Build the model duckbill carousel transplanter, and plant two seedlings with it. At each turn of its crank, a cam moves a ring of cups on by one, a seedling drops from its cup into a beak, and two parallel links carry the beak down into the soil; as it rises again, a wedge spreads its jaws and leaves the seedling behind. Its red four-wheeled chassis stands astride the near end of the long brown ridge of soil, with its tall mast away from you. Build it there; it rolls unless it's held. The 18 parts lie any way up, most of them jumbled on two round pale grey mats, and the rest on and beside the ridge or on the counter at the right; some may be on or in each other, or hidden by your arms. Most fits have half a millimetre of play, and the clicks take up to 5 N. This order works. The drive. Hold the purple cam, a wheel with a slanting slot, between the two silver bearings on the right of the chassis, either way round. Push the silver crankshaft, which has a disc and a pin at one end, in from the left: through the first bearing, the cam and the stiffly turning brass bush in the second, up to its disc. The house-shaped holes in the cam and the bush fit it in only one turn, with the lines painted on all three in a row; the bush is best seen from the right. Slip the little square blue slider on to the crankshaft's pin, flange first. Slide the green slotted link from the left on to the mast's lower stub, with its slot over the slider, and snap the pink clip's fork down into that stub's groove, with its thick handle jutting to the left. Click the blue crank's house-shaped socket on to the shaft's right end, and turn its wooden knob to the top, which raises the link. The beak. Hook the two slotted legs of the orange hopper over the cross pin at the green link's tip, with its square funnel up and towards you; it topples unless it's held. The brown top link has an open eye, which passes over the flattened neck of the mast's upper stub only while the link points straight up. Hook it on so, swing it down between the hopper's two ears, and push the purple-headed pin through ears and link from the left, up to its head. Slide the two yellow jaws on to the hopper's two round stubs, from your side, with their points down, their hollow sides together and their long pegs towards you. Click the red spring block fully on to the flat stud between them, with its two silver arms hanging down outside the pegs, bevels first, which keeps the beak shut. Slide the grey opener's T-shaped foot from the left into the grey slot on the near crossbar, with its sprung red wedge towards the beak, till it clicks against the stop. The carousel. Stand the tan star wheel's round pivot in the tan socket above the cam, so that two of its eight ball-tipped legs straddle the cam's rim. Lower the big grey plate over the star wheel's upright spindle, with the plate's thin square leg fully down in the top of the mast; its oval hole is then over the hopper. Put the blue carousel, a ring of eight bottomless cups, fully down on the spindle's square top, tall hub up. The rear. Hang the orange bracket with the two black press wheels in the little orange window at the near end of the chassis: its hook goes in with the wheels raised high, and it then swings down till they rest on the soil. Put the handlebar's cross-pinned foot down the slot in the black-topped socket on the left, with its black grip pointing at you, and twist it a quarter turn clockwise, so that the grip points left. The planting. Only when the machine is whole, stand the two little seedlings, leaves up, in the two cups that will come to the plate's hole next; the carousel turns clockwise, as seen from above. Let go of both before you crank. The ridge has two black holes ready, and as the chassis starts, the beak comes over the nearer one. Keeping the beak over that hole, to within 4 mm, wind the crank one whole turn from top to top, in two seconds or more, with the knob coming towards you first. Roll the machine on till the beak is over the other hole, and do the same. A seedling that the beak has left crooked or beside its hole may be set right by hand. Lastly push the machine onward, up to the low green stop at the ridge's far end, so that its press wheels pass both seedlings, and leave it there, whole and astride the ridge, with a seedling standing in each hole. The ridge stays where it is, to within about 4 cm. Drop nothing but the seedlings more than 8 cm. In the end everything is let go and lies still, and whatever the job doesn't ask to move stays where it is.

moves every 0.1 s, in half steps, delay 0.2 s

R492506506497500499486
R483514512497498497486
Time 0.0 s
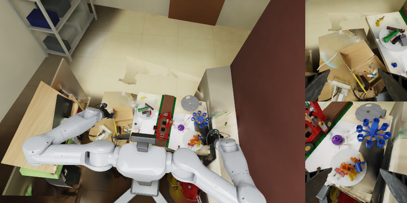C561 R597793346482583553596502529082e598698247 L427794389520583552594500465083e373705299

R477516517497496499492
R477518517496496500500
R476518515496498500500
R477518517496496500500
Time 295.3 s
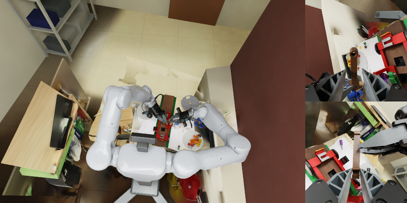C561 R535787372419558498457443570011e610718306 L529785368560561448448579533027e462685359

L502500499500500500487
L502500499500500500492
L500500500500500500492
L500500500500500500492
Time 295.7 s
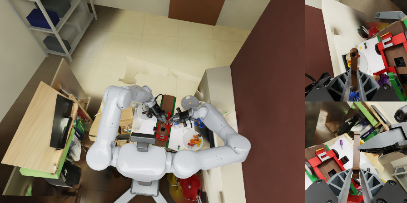C561 R535787372419558498457443570012e610718306 L529786367560561447448579532009e462685359

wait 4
R500500500500500500514
R500500500500500500512
R500500500500500500509
hold
hold
hold
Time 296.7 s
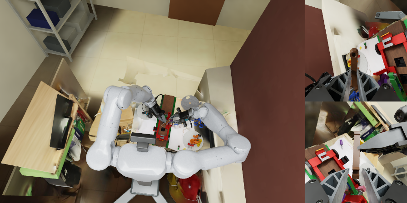C561 R535787372419558498457443570022e610718306 L529786367560561447448579532009e462685359

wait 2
R513490501
R525482502
R540472506
R548466505
R533476505
R513490505
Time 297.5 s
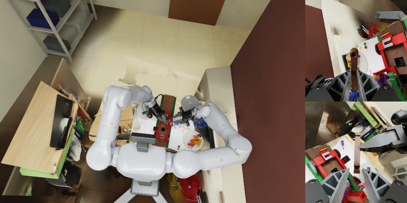C561 R540783371419558497457444571022e611717304 L529786367560561447448579532009e462685359

hold
hold
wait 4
R509508496499504492518 L500494500499492498492
R517516490497510484518 L500486500499482498492
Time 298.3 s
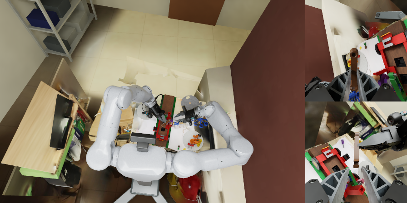C561 R543781372419558498457443570022e611717302 L529786367560561447448579532009e462685359

R511510491498506490510 L496490500498488501492
R511508491498506490500 L496488502498488501492
R517516490495510485500 L499486503497482499492
R520516487496510482500 L496482502499480498492
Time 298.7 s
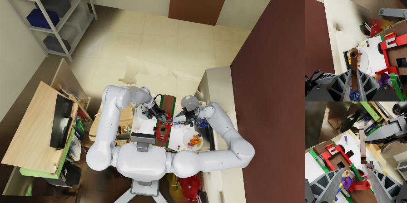C561 R545783371424564501456448573039e612716299 L530784367564560452446580527009e461682358

R515512489499508487500 L495486502500484500492
R515512489497508488500 L495488502498484501492
R518516487495510485500 L497486503496480500492
R520518487496510482500 L496484502496478500492
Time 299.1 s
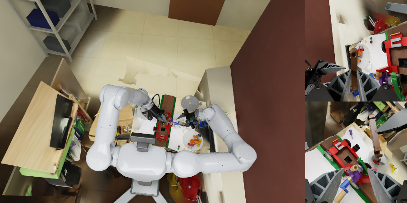C561 R549786368431572504456454577039e612716295 L530781367571558460444581518009e459678355

R515514489498508486500 L496488502496484500492
R515514489498508486500 L496488500495484502492
R518516487497510484500 L496488502495480502492
R519516485497510484500 L496488500495482502492e484482489
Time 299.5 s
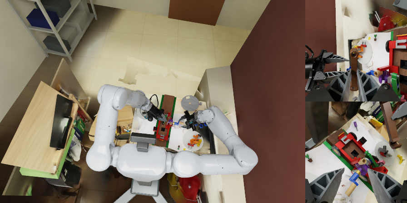C561 R553790366440580506457461581039e613716292 L530778368576557468442581507009e458674353

R515514489496508486500 L497492499495486502492e484488494
R515514489496508486500 L501486502493484499492
R518516487497510484500 L501488502491482500492
R519518485496512482500 L498490501490482502492
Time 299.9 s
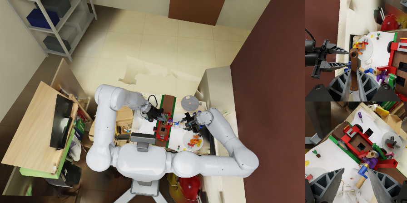C561 R557793364450586508458468585039e613716289 L529776368578557476441580496009e456671351

R514514487496508486500 L497492499493486503492
R514514487496508486500 L496494500491486504492
R520518487496510482500 L496496502488484503492
R519518485496510482500 L496496502488484503492
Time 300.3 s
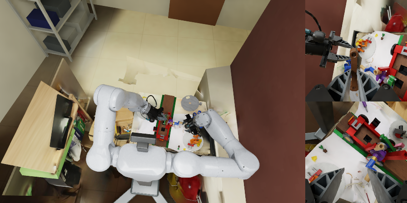C561 R561796362461592509461475589039e613717287 L530774368581556482441579483009e456668349

R514516487496508486500 L497498499491488504492
R513516485496508486500 L496498500488488503492
R519520483495508485500 L496498502486486504492
R518520481494510483500 L495500502486486504492
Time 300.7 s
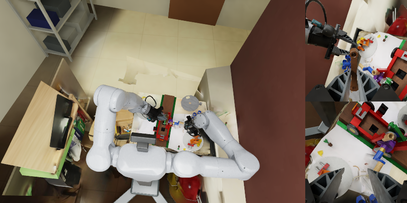C561 R565799360473596510465481592039e613717286 L529774369581556486442576470009e457667347

R515516485496508486500 L496498500490488502492e487496499
R513516485496506486500 L495500502488488503492e482500504
R518520486494510483500 L497496503485488500492
R516520482494510483500 L497498503485488500492
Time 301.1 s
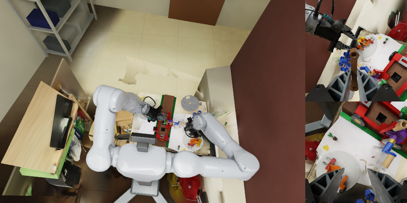C561 R569802357484598509470487594039e613717286 L528774369581557489444571458009e457666347

R511516484496506486500 L498500505487488501492
R513518485496508486500 L496500506486490502492
R518520486495510485500 L494502505483490501492e468508512
R516520482494508483500 L493502510485488500492e459510516
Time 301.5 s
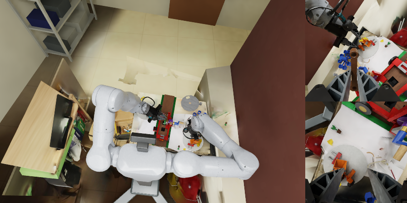C561 R573805355496600507476492597039e613717287 L528774370582557490448565445009e455666347

R511516486496506486500 L497496508487488499492
R511518484494506487500 L497498508487490499492
R517520484494510483500 L495500509484490498492e465514516
R517520484494510483500 L490502511482490499492e454520520
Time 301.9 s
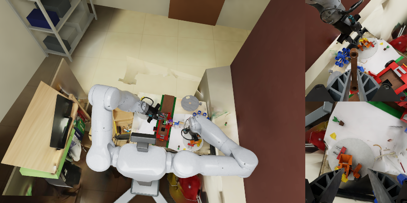C561 R577808353507600504482497598039e613717290 L527774371582557490452558434009e450668349

R513516485496506486500 L496498511483492497492
R513516485496506486500 L495500513483492497492
R517518484494508483500 L490504513483490497492
R517520484494510483500 L488506516482490499492e452528519
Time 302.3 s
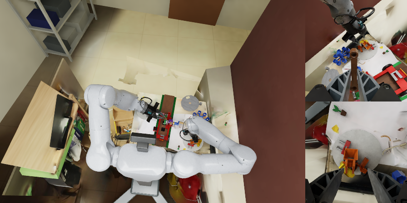C561 R581811350519598501489501599039e612718294 L525775372583555488456549425009e444671352

R514518487496508486500 L490504513484492498492e447528519
R506510493497502493500 L493500518483492492492
R500504496 L487508519480492494492
L482512523479490496492
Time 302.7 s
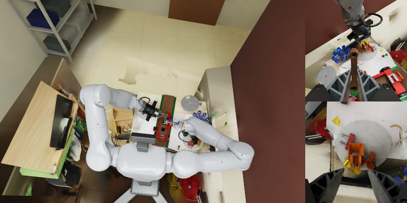C561 R584814348529596497495505600039e612718298 L523776375584552486462540417009e438675355

L486510517486494498492e457534513
L488510516489494496492e453538512
L489506520486492493492
L484512523484494494492
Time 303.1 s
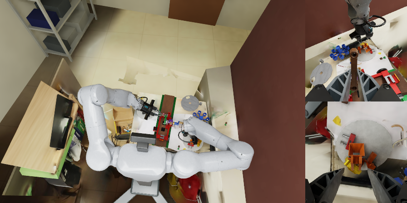C561 R584814348529596497495505600039e612718298 L520778378586549483466529411009e432682359

L484514523484494494492
L488510516489496496492e467538508
L488510516491496495492e465540505
L487510521490494493492
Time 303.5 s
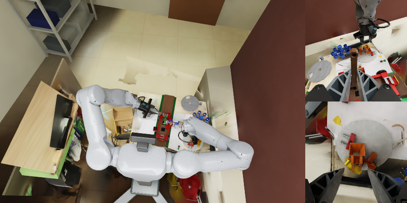C561 R584814347530595496495505600039e612718298 L517781381588544482470520407009e427689361

L483516521489496494492
L485516520489496494492
L484516523490496493492e476546504
L485514520490496493492e474546501
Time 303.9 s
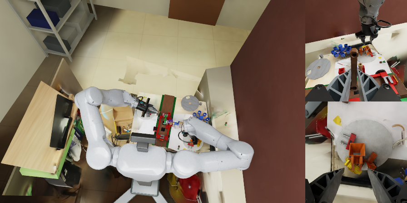C561 R584814347530595496495505600039e612718298 L515783384590539481473514405009e423696362

L489508516494496496492
L492508512495498498492
L491508515494498496492
L489512516494498496492
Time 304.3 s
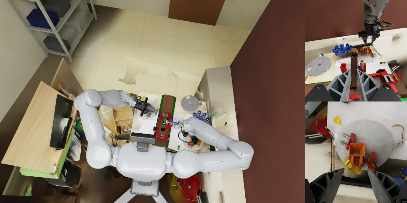C561 R584814347530595496495505600039e612718299 L512786387592535480475509404009e420703363

Re499490507 L489512514e484530498
Re499490507 L490510513497498497492e483528497
R502496510 L490506513496496495492
R500500504 L492508510
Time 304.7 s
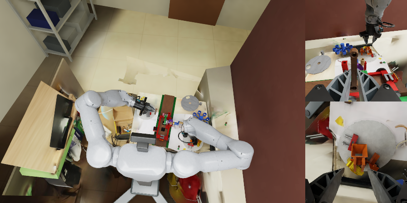C561 R584815346530595495495506600039e612718299 L511788390592533479476506403009e418708363

L493506510497498497492
L495504509
L495506509
L494504507497498499492e489518496
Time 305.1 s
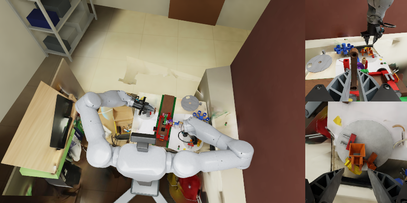C561 R584814347530595496495505600039e612717299 L509789391593530479477504403009e417712363

L494502507e488520497
L494502507498498496492
L494502507
L496504506
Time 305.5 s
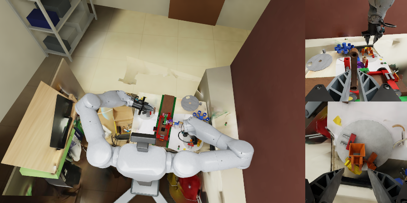C561 R584814347530595496495505600039e612717299 L508790392593529479478502403009e416714363

L497502508497498499492
L496502506
L495504504
L495502504499500498492
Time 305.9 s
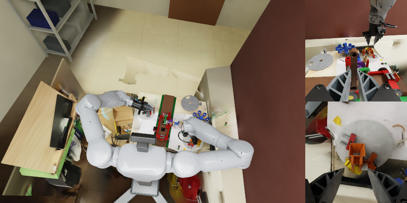C561 R584814347530595496495505600039e612717299 L508791393594528480479501402009e416716363

L498502505
L498502505
L498502505497500499492
L498502505e494516496
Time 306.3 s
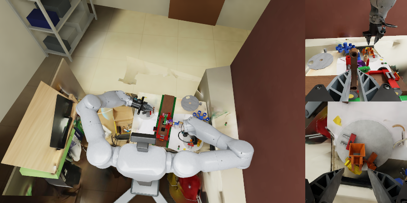C561 R584814347530595496495505600039e612717299 L507792394594527480479501402009e416718363

L499502503e492512497
L497498503
hold
hold
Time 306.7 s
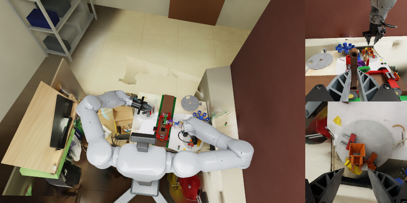C561 R584814347530595496495505600039e612717300 L507792394594527479478500402009e416719362

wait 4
R502508499
R504516500
R505520496
R505520496
R505518496
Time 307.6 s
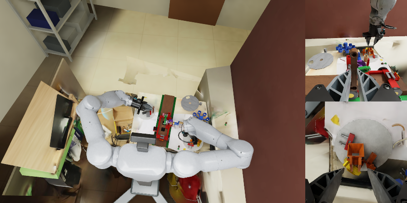C561 R584816348530595497495505600039e612717300 L506792394594527479479500402009e415719362

R503512497
R502512495
R502512495
R502512495
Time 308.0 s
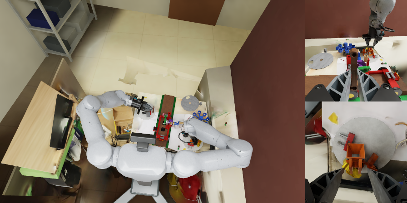C561 R585819348530595497496505600039e611718301 L506792394594527479479500402009e415719362

R501512497
R501512497
R502510495
R502508495
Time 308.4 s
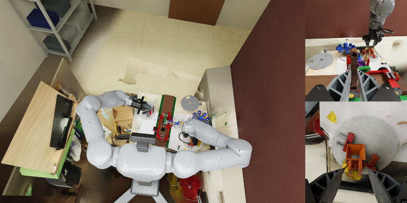C561 R586821348530595497496505600039e611718301 L506792394594527479479500402009e415719362

R500508496
R501508497
R501508497
R500506496
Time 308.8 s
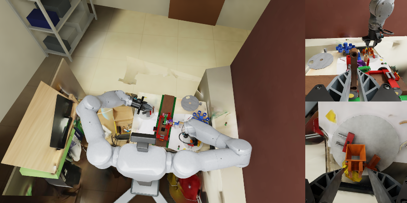C561 R586822348530595497495505600039e611719302 L506792394594527479479500402009e415719362

R500506496
R500506496
R501508497
R501508497
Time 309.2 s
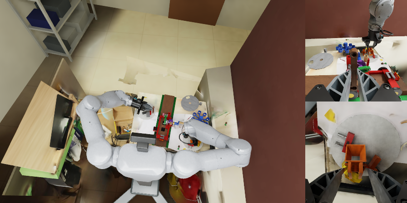C561 R587823348530595497495505600039e611719302 L506792394594527479479500402009e415719362

R500508496
R500508496
R500508496
R501506497
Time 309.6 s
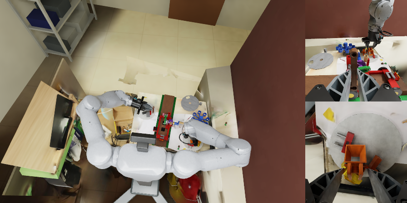C561 R587824348530595497495505600039e611719302 L506792394594527479479500402009e415719362

R498504496
R498502496
R498502496500500500461
R498502496500500500461
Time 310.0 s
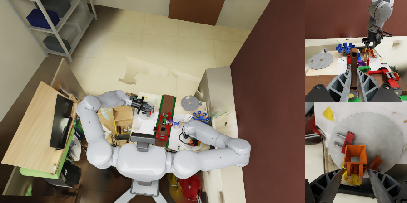C561 R587825347530595497495505600039e611719303 L506792394594527479479500402009e415719362

R499500498500500500475
R499500498500500500477
R499500498500500500477
R499500498500500500477
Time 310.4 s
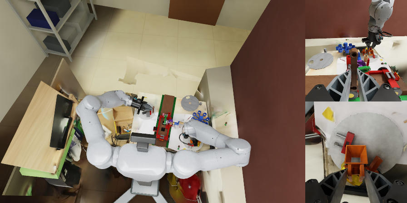C561 R587825347530595497495505600024e611719302 L506792394594527479479500402009e415719362

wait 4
R500472500
R500444500
R489458516503496512490
R478484525503494521490
R478494523500494524490
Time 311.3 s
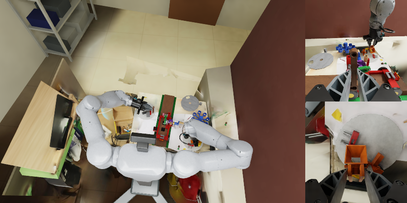C561 R586820346528596495494506600024e612718299 L506792394594527479479500402009e415719362

R488496518501496513490
R490498517503498512490
R480500518500494520490
R479500521499494522490
